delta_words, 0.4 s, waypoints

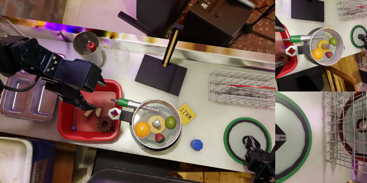R 428 781 -11, 11 69 71, 99 0 -15, 0. L -109 500 109, 46 87 -17, -35 0 -94, 55. Camera 802, 0 97 23, 100 0 0

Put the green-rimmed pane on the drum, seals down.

R left 20 down 2 near 23 tipaway 0 L right 0 tipaway 0 open 1
